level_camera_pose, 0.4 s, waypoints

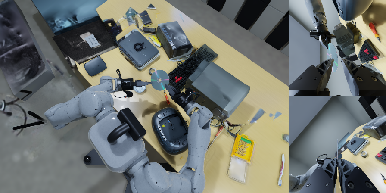R 125 1009 465, -66 8 75, 54 74 40, 2. L 26 1048 509, 100 -6 3, 4 91 42, 22. Camera 1262, 0 93 37, 100 0 0
R531752366434508575554574540002 L507762377600494503504591542022

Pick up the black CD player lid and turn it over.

R536750353437513577574542553000 L480768384598513516483595525023
